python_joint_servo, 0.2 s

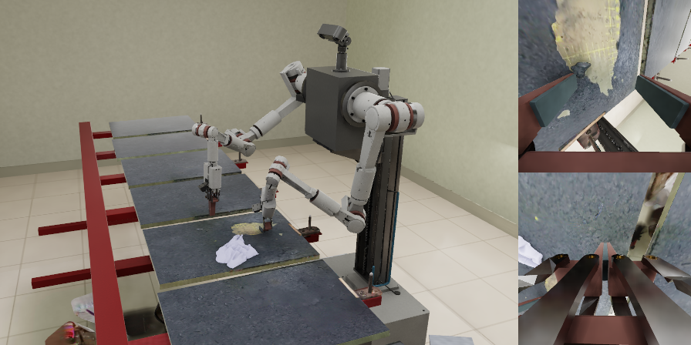R joints 151 -100 -124 -62 26 114 29, 514 -37 57, 5 2 -100, 17 -99 -1, 0. L joints -91 -103 116 -121 -29 114 -29, 334 68 38, -14 -62 -77, -16 -76 63, 78. Camera 942 1678 861, -32 -88 -34, -94 34 0
right.servo_j([2.628, -1.743, -2.160, -1.076, 0.458, 1.987, 0.502])
right.gripper.move(0.000)
left.servo_j([-1.581, -1.802, 2.021, -2.114, -0.512, 1.998, -0.504])
left.gripper.move(0.078)

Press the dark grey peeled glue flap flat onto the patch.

left.servo_j([-1.615, -1.754, 2.074, -2.082, -0.555, 1.939, -0.568])
